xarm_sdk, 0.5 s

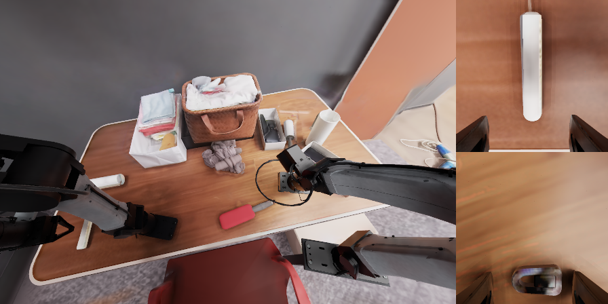R 220 -175 14, 34 3 -94, 6 -100 -1, 57. L -68 531 110, 18 8 -98, 34 -94 -2, 59. Camera -47 -29 579, 56 16 -81, 17 -98 -8
right.set_servo_cartesian([219.9, -175.5, 14.3, -179.6, -19.8, 3.0])
right.set_gripper_position(496)
left.set_servo_cartesian([-68.3, 531.1, 109.8, -179.1, -11.4, 19.9])
left.set_gripper_position(512)

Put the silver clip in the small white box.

right.set_servo_cartesian([219.4, -175.8, 12.3, -179.4, -19.9, 2.9])
right.set_gripper_position(379)
left.set_servo_cartesian([-68.3, 531.1, 109.8, -179.1, -11.4, 19.8])
